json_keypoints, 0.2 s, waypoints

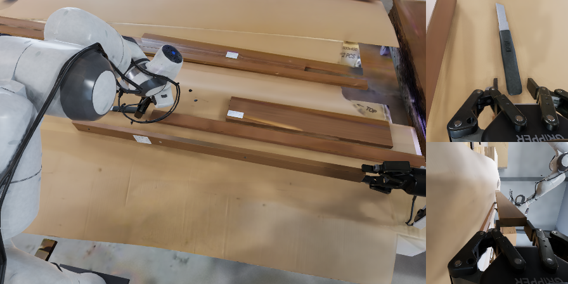R 447 -353 132, 5 99 -10, 1 9 100, 49. L 648 404 16, 2 51 -86, 100 -5 0, 58. Camera 6 -20 812, 56 12 -82, 20 -98 -1
{"right": {"points": [441.4, -472.6, 143.5, 447.1, -356.5, 97.9, 447.7, -350.0, 166.2]}, "left": {"points": [645.9, 342.8, 119.0, 687.3, 402.3, 15.7, 609.6, 405.9, 15.9]}}

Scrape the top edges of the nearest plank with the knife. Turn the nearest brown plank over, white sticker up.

{"right": {"points": [440.4, -471.8, 143.9, 446.7, -353.8, 118.4, 447.0, -351.1, 147.0]}, "left": {"points": [644.6, 342.5, 121.1, 686.2, 401.9, 17.8, 608.1, 405.5, 18.0]}}
